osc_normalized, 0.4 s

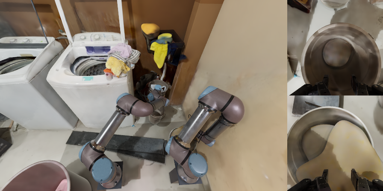R 354 -458 272, 0 0 -100, 100 -10 0, 49. L 689 -142 332, -9 1 -100, -24 -97 2, 49. Camera -122 58 1420, 68 -4 -73, -5 -100 1

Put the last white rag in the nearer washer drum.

[0.004, -0.001, -0.293, 0.000, 0.000, 0.000, -0.15, 0.000, -0.002, -0.556, 0.000, 0.000, 0.000, -0.14]
